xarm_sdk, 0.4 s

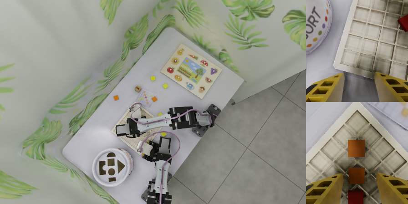R 312 18 34, 25 -24 -94, -68 -73 0, 47. L 171 110 29, 54 17 -83, 28 -96 -1, 45. Camera 155 66 1352, 11 -14 -98, -78 -62 0
right.set_servo_cartesian([311.7, 17.7, 33.6, 179.7, -20.0, -43.1])
right.set_gripper_position(425)
left.set_servo_cartesian([170.8, 110.4, 28.7, -179.6, -34.4, 16.3])
left.set_gripper_position(407)

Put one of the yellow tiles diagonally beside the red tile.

right.set_servo_cartesian([326.1, -80.3, 101.0, 187.0, -28.0, -30.7])
right.set_gripper_position(423)
left.set_servo_cartesian([147.3, -5.0, 44.7, -184.3, -29.8, -13.6])
left.set_gripper_position(438)
